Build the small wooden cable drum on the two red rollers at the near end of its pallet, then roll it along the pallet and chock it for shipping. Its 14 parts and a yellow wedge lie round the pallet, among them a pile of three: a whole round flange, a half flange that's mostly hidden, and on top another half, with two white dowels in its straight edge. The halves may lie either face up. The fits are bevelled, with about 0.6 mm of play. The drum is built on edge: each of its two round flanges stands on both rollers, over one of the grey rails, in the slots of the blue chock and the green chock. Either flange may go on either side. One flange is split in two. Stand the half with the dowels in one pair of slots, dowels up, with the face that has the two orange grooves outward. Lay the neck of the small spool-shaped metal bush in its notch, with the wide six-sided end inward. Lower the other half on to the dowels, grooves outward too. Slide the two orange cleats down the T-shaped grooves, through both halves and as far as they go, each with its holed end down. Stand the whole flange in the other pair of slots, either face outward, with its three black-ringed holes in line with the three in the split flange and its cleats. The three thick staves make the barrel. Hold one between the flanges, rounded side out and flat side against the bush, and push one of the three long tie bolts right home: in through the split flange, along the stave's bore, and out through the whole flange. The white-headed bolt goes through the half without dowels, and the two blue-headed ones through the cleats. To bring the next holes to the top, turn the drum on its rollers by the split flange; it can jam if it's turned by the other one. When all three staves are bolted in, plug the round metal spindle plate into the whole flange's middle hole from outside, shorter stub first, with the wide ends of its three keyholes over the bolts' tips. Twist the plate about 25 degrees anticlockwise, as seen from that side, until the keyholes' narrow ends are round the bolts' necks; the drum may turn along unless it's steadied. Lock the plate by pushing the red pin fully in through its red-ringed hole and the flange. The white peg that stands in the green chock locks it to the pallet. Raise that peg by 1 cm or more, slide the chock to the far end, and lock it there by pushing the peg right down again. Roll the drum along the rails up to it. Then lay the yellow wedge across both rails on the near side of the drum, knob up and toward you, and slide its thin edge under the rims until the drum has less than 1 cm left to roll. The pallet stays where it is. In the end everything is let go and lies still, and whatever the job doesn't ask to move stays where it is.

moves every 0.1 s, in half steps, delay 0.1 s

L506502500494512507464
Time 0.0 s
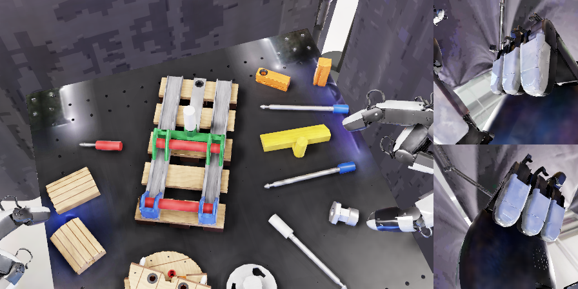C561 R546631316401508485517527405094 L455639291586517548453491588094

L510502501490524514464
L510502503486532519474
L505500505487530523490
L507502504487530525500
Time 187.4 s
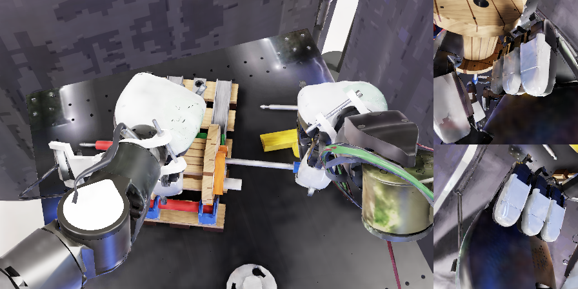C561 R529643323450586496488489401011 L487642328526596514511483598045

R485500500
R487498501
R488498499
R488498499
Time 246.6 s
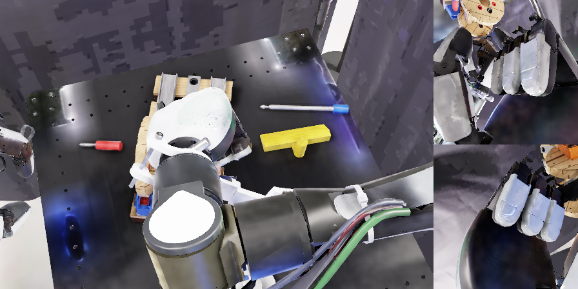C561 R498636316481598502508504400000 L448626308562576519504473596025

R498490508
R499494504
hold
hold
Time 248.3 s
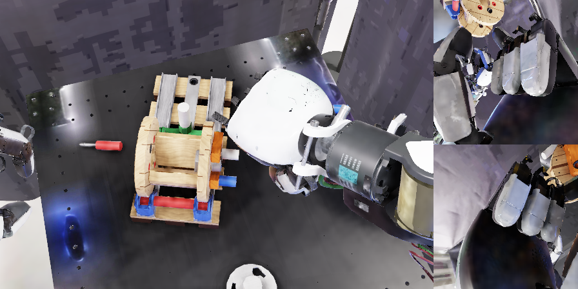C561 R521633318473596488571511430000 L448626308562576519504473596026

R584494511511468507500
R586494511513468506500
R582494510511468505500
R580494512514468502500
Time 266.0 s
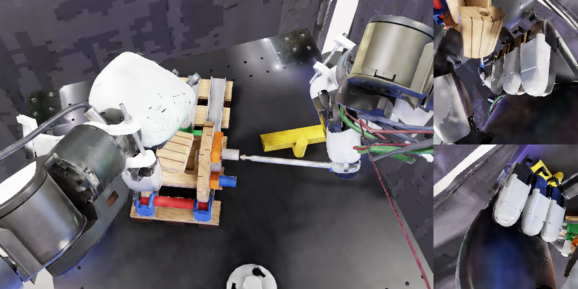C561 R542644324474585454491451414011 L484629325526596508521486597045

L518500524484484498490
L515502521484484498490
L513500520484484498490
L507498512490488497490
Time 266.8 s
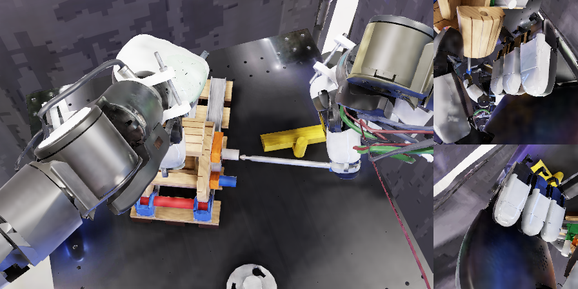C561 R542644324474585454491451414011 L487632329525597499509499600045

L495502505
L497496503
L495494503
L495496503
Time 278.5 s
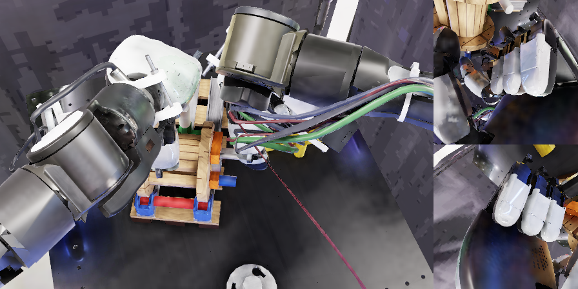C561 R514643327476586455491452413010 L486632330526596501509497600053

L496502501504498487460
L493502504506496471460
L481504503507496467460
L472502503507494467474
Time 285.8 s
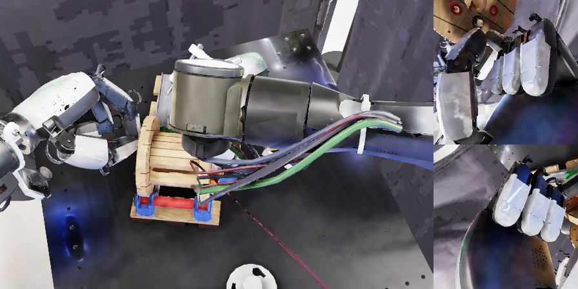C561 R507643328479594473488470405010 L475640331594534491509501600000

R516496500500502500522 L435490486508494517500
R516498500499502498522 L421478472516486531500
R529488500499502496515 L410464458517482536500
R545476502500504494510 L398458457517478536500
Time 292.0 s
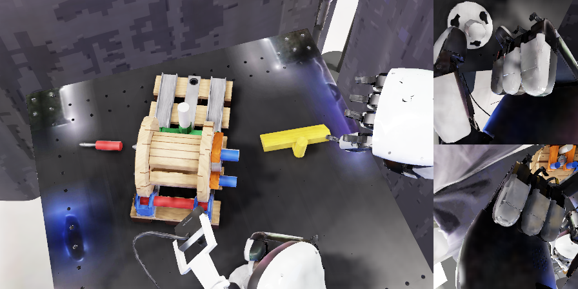C561 R550631322474596492593523471022 L513656291487597522587500550038

R515498500504488499500 L503500497
R516496500506484500500
R519498499504486499500
R516498500504486499500
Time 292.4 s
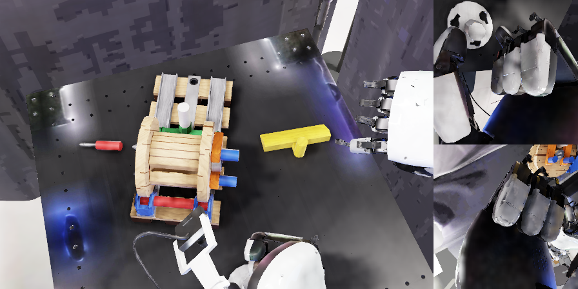C561 R552631321475596492595524481022 L513656291487597522587500550038

R512500501502492499500
R506500502
hold
hold
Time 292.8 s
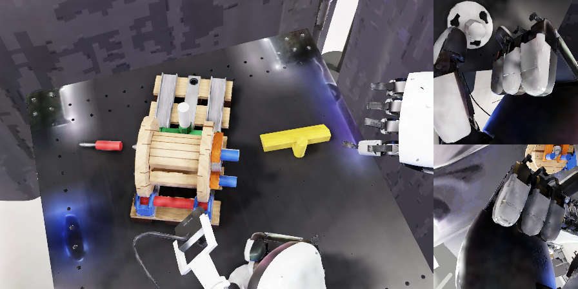C561 R553631322476597493596523484022 L513656291487597522587500550038

hold
L500512500
L500522500
L499524504
L496522505
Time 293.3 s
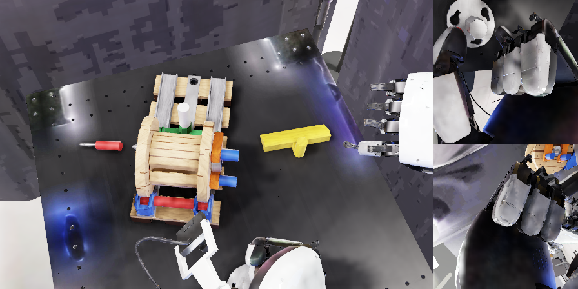C561 R553631322475597493596523484022 L513659290488597521587500550038

L498518506
L499516504
L499512504
L497512503502500501492
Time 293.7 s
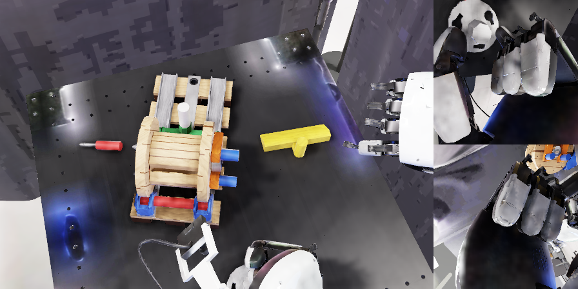C561 R553631322475597493596523484022 L513662290488597522587500549038

L497514503502500501492
L496512505502500501495
L498506506501500502466
L497504503501500502467
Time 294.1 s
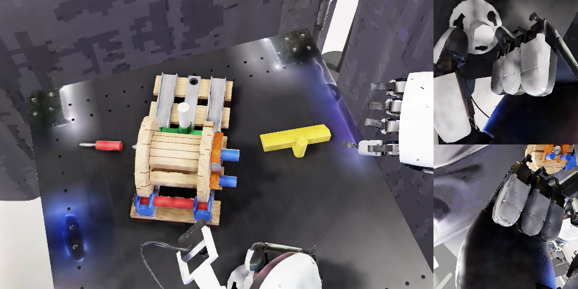C561 R553631322475597493596523484022 L513664290488597523587499549023

L498502499498498499480
L498502501500498500482
L498502501500498500482
L498502499500500500482
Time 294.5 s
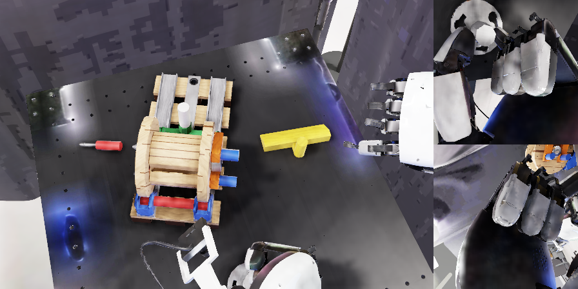C561 R553631322475597493596523484022 L513664290488597523587499549022

hold
hold
hold
hold
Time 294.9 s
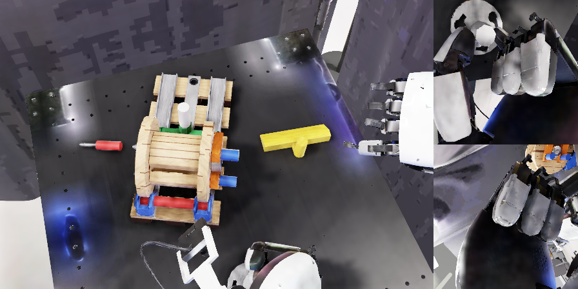C561 R553631322475597493596523484022 L513664290488597523587499549022

L495470503496496493490
L493442502492494483490
L490418506494492478490
L491438510499496487490
L482442514499494487490
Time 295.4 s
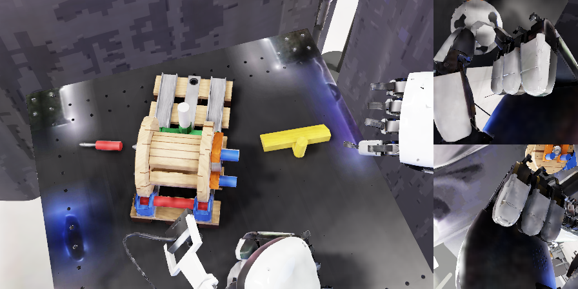C561 R553631322475597493596523484022 L512654291497598518584493553022

L480436513491488479490
L476428518498488479490
L466430524496484478490
L460432526494484476490
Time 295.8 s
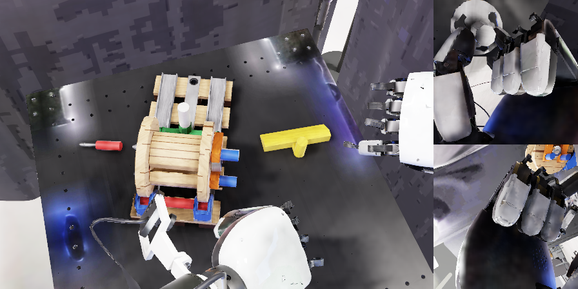C561 R553631322475597493596523484023 L508643293511599511578485561022

L466446524497488481490
R483492502501500498507 L459448528496486478490
R466482501502498494507 L455446529491482473490
R450476509508496494506 L447446533488480468490
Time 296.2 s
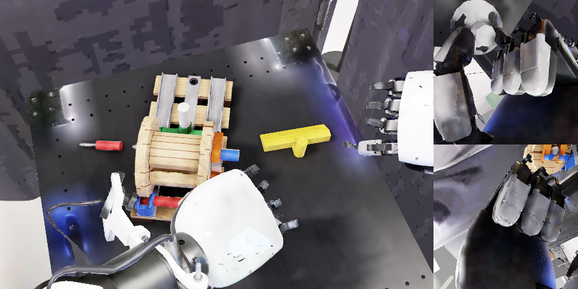C561 R552629322477597491596521482024 L503634297526596506569477568022

R439480510510494492505 L442450538488480468490
R426484511508494492505 L441458540486482467490
R418484511508494492505 L443464540486482467490
R440490506510492494500 L463478527493490481490
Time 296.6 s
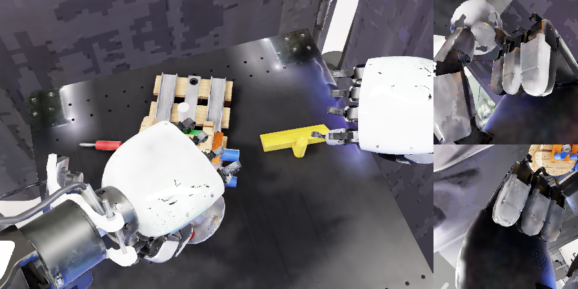C561 R541626323482598492597516483025 L492626304546589500554472579022

R438492508510492494500 L469484523494492484490
R431496508504496493500 L471484523491494479490
R426494513508496494500 L470486525489492478490
R421496509508494494500 L463492529491490481490
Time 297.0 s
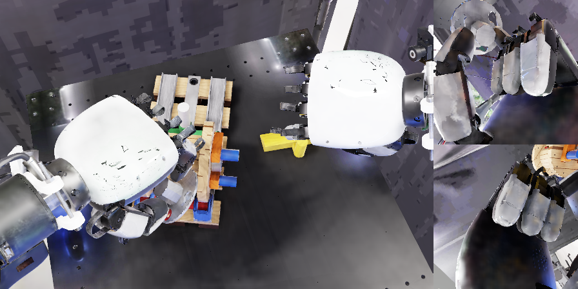C561 R530625325486599495598513485025 L485624308557582498545471585022

R419500509506494493500 L465494528489492478490
R419500509508494494500 L470494527489492478490
R417504506506492493500 L467500530489492478490
R415508508506492493500 L469502531490494476490
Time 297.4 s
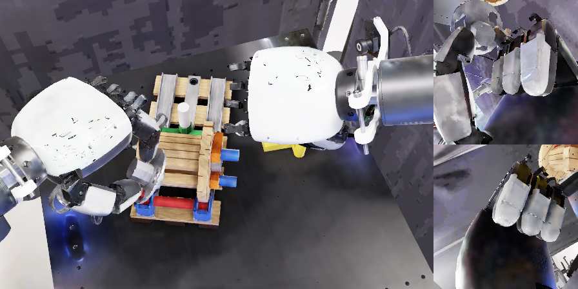C561 R517626327491600496599508486025 L478624313568573496535472589022

R417508506506494493500 L469504531489494478490
R420520503507494491500 L471508531489494478490
R422532503506492487500 L470514533488494476490
R429536503505494489500 L473516532489494478490
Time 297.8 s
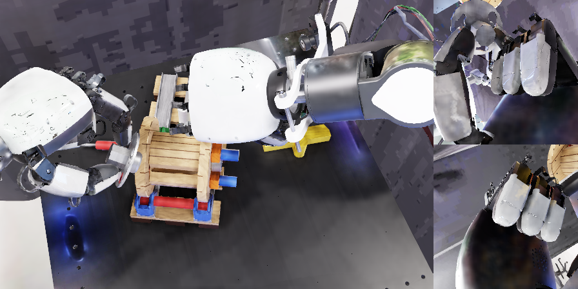C561 R504629329496600498599503488025 L471626319579561494526476593022

R453522497504494493500 L471528536489494474490
R477508494503496497500 L470538540486494469490
R491500495 L483534531491496479490
L492542529495496482490
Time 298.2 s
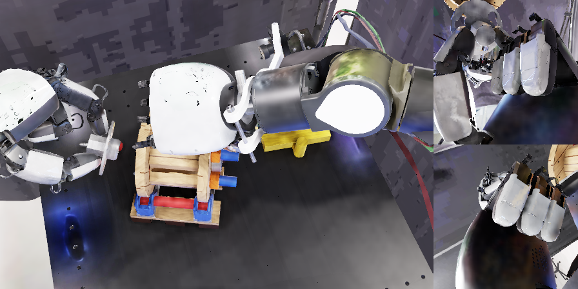C561 R498633329500600500599500490025 L463633326587549494517481597022

L499548527493498473490
L499552527492498475490
L507554521497498482490
L519544514500500484490
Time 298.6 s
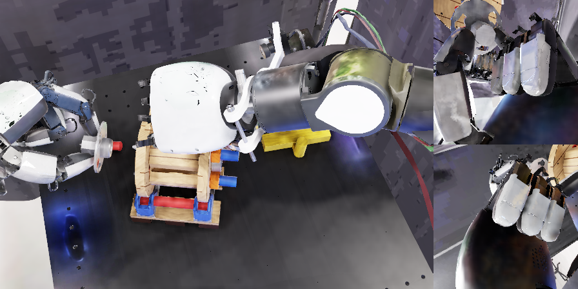C561 R498633329500600500599500489025 L461641330594535495511483598022

L520542510500500484490
L516536509499500487490
L514528508501500490490
L512520508502500492490
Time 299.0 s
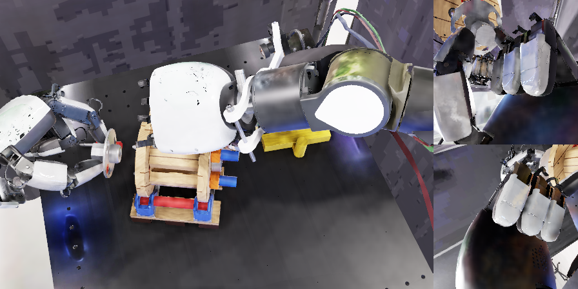C561 R498633329500600500599500490025 L462649331596528496509483598022

L517508505502500494490
L522500502
L525494501
L520490501
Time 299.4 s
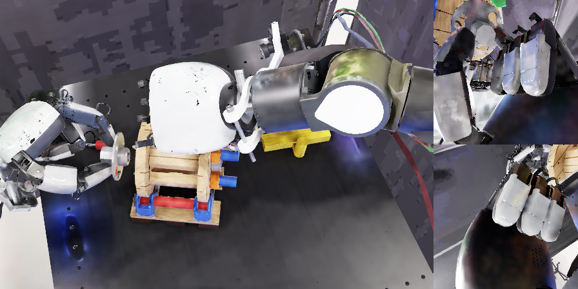C561 R498633329500600500599500490025 L465651331596526496509483598022

L513490504
L508490502
L505492504
L503490503
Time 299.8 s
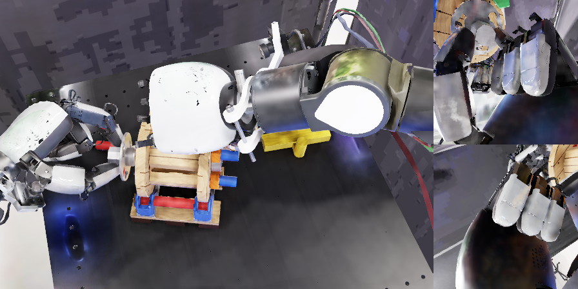C561 R498633329500600500599500490025 L467651331597526496508483598022

L503492503
L503492503
L503492503
L501494502
hold
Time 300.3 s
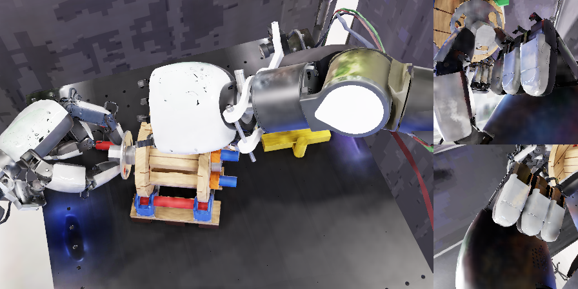C561 R498633329500600500599500490025 L467650332597525496508482598022

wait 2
R500510500 L502496499500502500490
R500518500 L502496499
R500520500 L501498498499504502490
R501516498 L499500498
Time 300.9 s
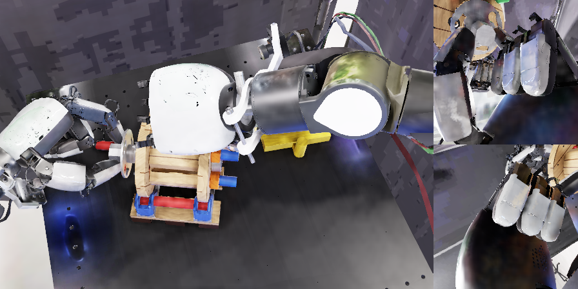C561 R498635329500600500599500490025 L467649332597525495510483598022

R500512500
R500514500
R500518500
R500518500
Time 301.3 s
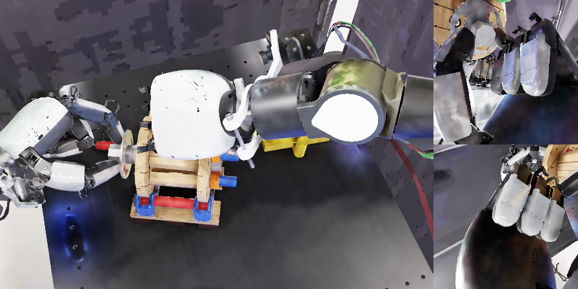C561 R498637329500600500599500490025 L467649332596526494510483598022

R500510500499498502473
R501504498499498502473
R501502496498502501483
R501502498498502501492
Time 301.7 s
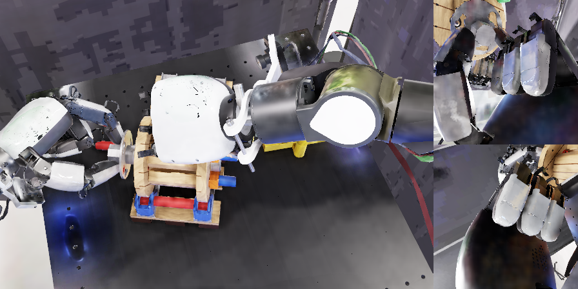C561 R498638329500600500600500490012 L467649332596526494510483598022

R500502500500500500492
R501502498498500499492
hold
hold
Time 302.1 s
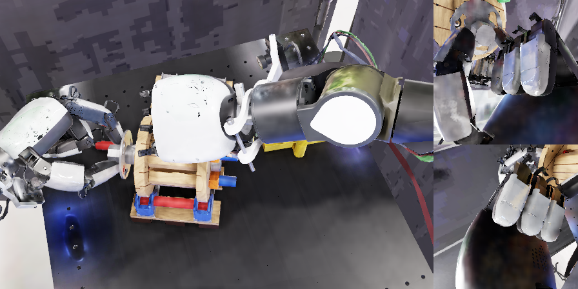C561 R498638329499600500600501490012 L467649332596526494510483598022

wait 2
L508500500498500499490
L516502500496498501490
L519502499
L515498498496500499490
L511496497502500499490
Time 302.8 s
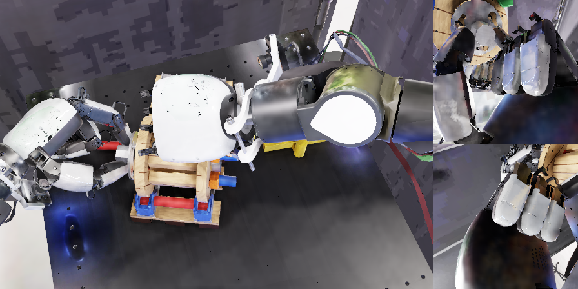C561 R498638329499600500600501490012 L469650332596527495510485598022

L516498496509502496490
L514498495507502496490
L518498497499502496490
L523498498494502498490
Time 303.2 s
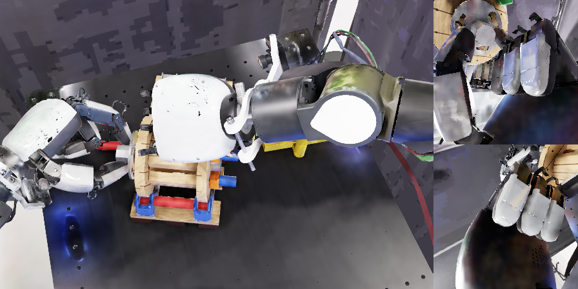C561 R498638329499600500600501490012 L469650332596527497509481598022

L521498498494502498490
L522496496
L522498496499504496490
L522498496500504494490
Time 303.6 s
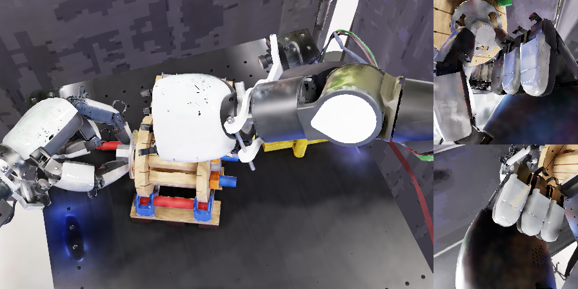C561 R498638329499600500600501490012 L469650332596528497508484598022

L520498495500504494490
L520498495499504496490
L519498497501504496490
L518498497
L518498497
L516498496
L516498496
L515498498
L515498498
L516498496
L518498497
L516498496
L515500498
L518498497
L509500498
L501500498
L496500499
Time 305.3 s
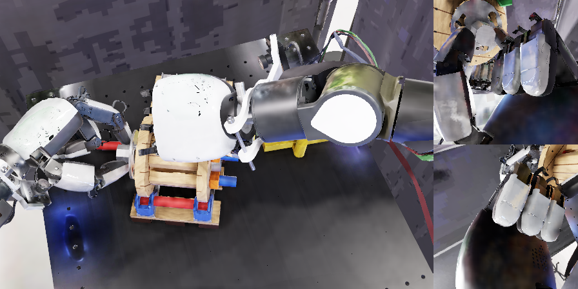C561 R498638329500600500600500490012 L470650332596528496508484598022

L492500498
L490500497
L486500498
L480500499
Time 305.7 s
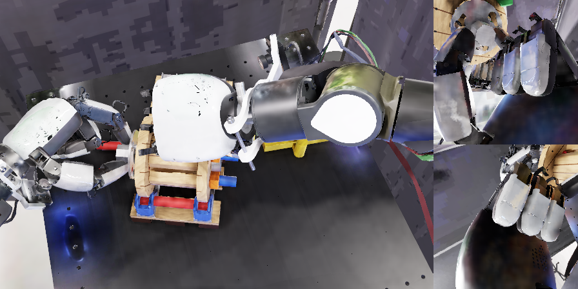C561 R498638329500600500600500490012 L469650332597525495509484598022

L480500499
L481502501
L474504503500496506490
L472504505500496506490
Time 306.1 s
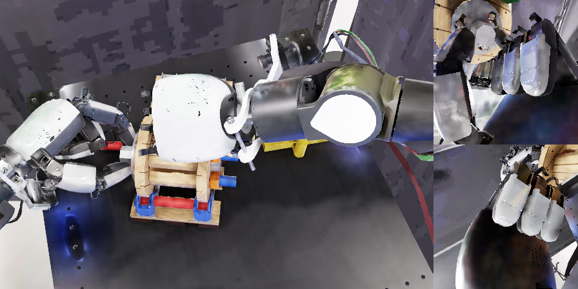C561 R498638329500600500600500490011 L471649331597523493511483598022

L472504505500496506490
L472504505500494508490
L478502504500494506490
L483500502
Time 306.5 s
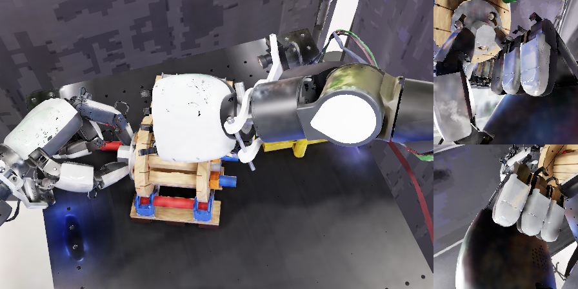C561 R498638329500600500600500490011 L469650331597525494511483598022

L491500502
hold
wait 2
L506496502490502499490
L512494503479504500490
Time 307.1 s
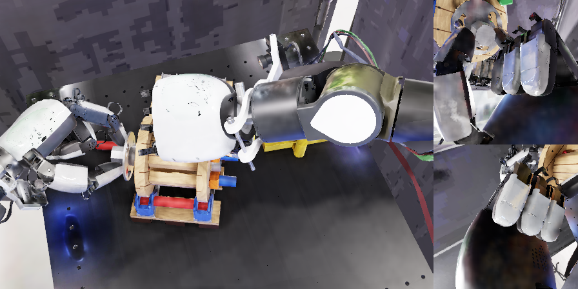C561 R498638329500600500600500490011 L468650331597525493510486599022

L513494504487502503490
L510496503
L511498497504500499490
L515498498509502498490
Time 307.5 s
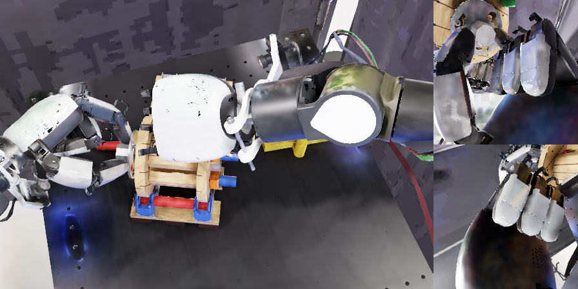C561 R498638329500600500600500490011 L470649332596526492511491599022

L515498498507502496490
L517498498499502498490
L523498498492502498490
L523498500
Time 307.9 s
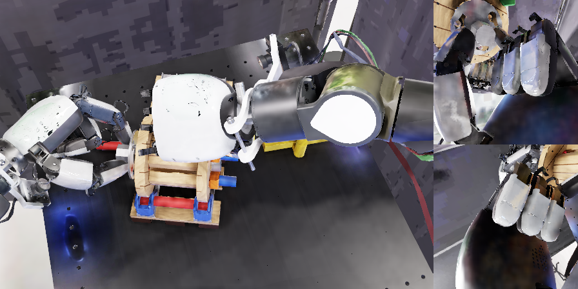C561 R498638329500600500600500490011 L470649332596527493510491599022

L521498500
L521498500
L521500500
L521500498
